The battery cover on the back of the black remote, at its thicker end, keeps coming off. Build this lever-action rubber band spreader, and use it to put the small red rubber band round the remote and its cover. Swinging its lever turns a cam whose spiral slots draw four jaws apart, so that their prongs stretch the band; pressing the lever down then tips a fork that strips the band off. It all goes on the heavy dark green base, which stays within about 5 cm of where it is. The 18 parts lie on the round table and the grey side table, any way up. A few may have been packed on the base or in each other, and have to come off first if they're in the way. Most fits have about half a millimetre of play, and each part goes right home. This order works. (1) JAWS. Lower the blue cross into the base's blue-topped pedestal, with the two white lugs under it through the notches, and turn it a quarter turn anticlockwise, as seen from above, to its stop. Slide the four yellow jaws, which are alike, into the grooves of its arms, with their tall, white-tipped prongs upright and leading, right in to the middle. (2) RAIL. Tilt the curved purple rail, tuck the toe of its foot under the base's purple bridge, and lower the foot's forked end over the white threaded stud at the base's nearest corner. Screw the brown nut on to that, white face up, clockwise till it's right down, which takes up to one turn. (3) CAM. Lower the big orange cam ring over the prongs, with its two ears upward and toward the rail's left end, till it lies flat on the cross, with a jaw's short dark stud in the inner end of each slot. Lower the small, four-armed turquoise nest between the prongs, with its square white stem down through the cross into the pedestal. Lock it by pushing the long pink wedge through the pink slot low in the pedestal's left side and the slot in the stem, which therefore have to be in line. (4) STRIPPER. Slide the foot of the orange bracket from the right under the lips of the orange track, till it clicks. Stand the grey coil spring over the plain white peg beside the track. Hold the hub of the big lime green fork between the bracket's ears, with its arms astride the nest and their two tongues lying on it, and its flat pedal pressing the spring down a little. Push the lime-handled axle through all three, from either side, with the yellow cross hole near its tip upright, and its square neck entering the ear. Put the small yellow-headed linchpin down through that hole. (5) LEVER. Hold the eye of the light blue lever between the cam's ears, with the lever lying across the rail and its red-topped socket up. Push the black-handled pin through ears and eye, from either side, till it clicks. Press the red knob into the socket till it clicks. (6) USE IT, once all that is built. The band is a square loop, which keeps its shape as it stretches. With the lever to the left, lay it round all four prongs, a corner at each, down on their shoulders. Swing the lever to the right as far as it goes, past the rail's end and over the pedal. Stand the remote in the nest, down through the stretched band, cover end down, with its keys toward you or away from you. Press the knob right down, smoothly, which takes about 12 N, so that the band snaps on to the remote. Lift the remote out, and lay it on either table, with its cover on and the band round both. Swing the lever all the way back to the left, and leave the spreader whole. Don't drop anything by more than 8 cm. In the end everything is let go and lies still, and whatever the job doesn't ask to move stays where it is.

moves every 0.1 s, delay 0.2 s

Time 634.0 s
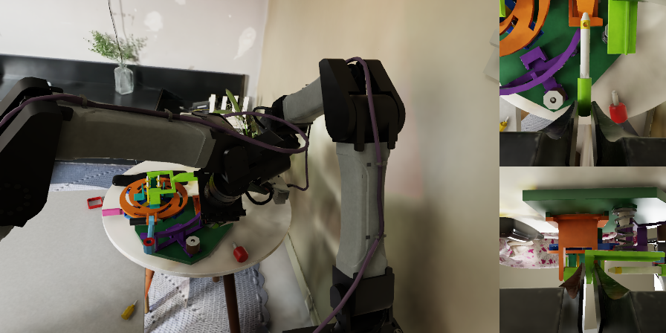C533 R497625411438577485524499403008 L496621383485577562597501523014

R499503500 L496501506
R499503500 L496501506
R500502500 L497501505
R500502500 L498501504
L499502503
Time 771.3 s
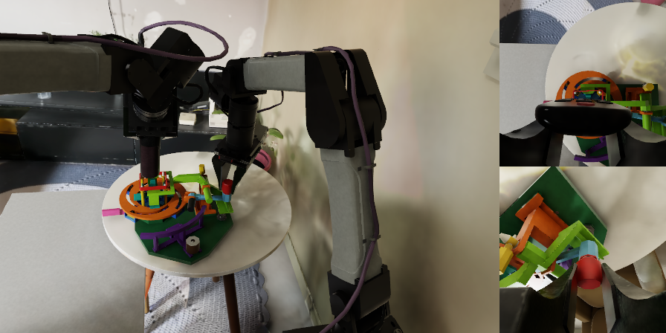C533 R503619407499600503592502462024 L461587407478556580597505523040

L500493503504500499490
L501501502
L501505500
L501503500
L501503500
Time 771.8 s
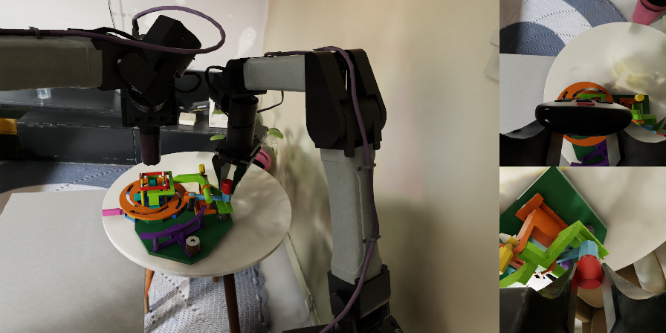C533 R503619407499600503592502462024 L461582409479550584597501524040

L501503500
L501503500
L501503500
L501502500
L501503500
L501502500
L501502500
L501502500
L501502500
L501502500
L501502500
L501502500
L501502500
L501502500
L501502500
L501502500
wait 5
L500504499
L500507499
L500510498
L500513498
L501512499
L502509500
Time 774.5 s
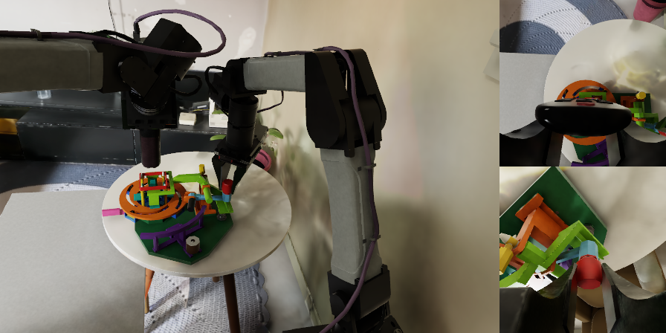C533 R503619408499600503592502462024 L461584408479551583597503523040

L502507501502499498490
L502507502502499498490
L501507503502499498490
L501508503503499498490
L501507502502499498490
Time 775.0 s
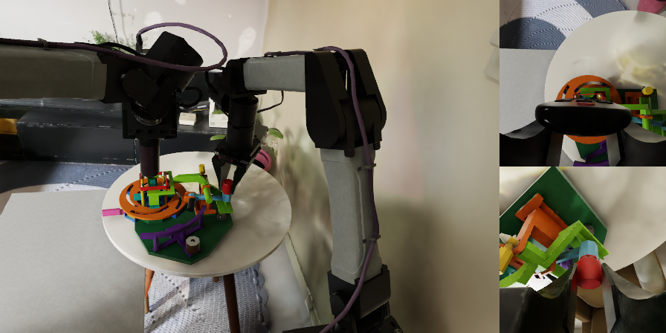C533 R503619408499600503592502462024 L461588407478552582597505523040

L501506502502499498490
L501505503503499497490
L501508503503499497490
L501510502502499498490
L501504503503499497490
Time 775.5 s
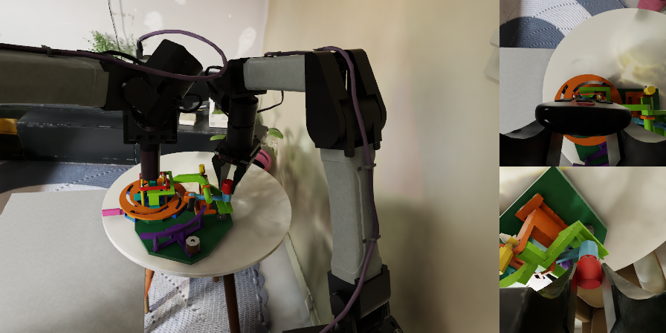C533 R503619408499600503592502462024 L461591407478552583597504523040

L501500503503499497490
L501500503503499498490
L501499502502499498490
L500500502502499498490
hold
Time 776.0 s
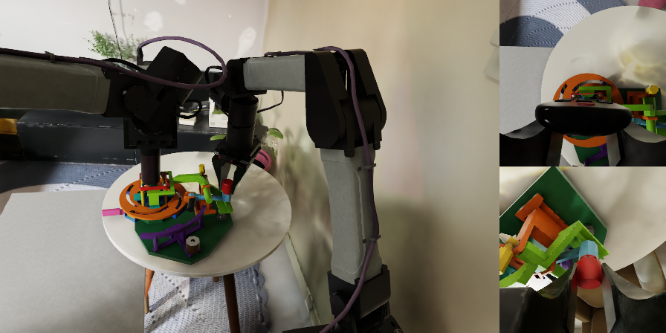C533 R503619408499600503592502462024 L461593407478552583597504523040

hold
hold
L500497501
L499497501
L499498500
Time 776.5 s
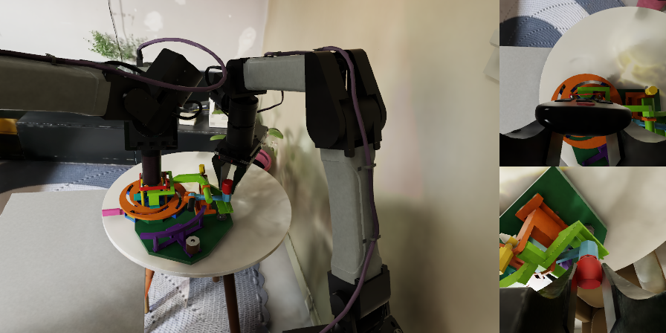C533 R503619408499600503592502462024 L462594408479551583597503523040

L499498500
L499498500
L499498500
L499499500
L499500501
L499501502
L499502502
L499504502
L498507502
L498509502
L498509502
L499508502
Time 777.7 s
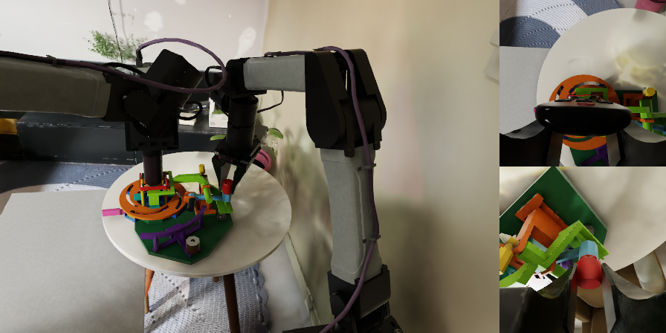C533 R503619408499600503592502462024 L462594408479551584597501523040

L499508502
L498509502
L499510502
L498508502
L499505503
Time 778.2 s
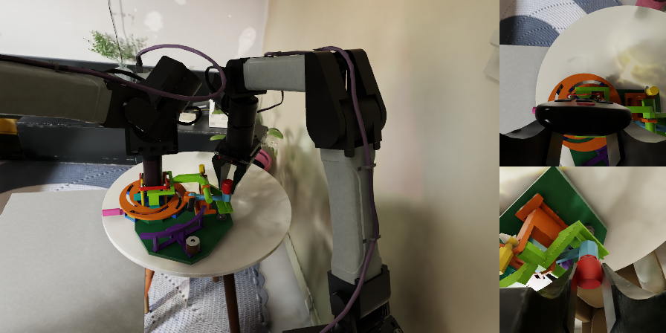C533 R503619408499600503592502462024 L462597408479551584597501523040

L499504503
L499504502
L499504502
L498504502
L499504502
L499504501
L500504501
L500504500
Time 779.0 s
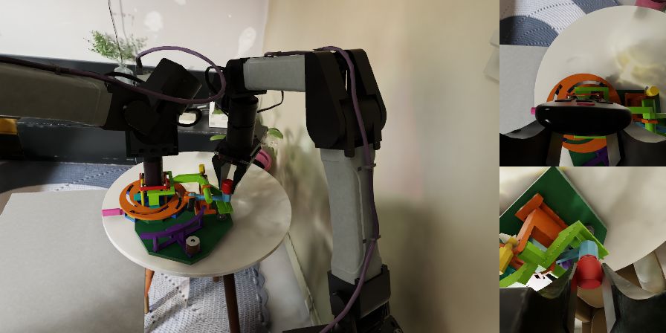C533 R503619408499600503592502462024 L462597408479551584597501523040

L500502500
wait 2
L500503500
L499505500
L499508500
L499509500
